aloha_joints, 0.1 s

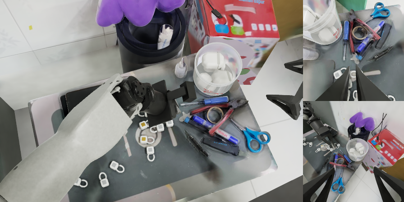R joints 41 -28 -25 134 -17 -36 37, 363 -319 199, 71 44 -55, 53 -85 0, 89. L joints 47 31 -79 -94 12 29 49, 447 -104 54, -15 -56 -81, -96 28 -2, 14. Camera 175 94 984, 32 -15 -93, -43 -90 0
[0.813, 0.544, -1.384, -1.646, 0.211, 0.510, 0.862, 0.15, 0.717, -0.488, -0.433, 2.337, -0.302, -0.635, 0.637, 0.99]

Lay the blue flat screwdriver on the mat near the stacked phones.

[0.810, 0.501, -1.376, -1.581, 0.241, 0.445, 0.875, 0.15, 0.715, -0.489, -0.434, 2.337, -0.300, -0.637, 0.634, 0.99]
